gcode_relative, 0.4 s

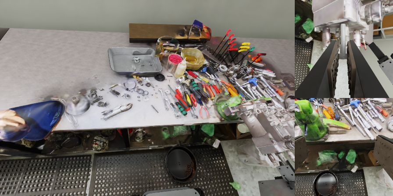R 371 -455 262, 79 -4 -61, -4 -100 0, 78. L 317 -162 297, 51 -67 -54, 9 -58 81, 9. Camera 344 309 698, 49 -12 -86, -8 -99 10

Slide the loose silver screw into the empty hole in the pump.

T1 G91 G1 X0.0 Y0.0 Z0.0 A0.0 B0.0 C0.0 S77.0
T2 G91 G1 X1.4 Y-1.2 Z-1.4 A0.0 B0.0 C0.0 S0.0
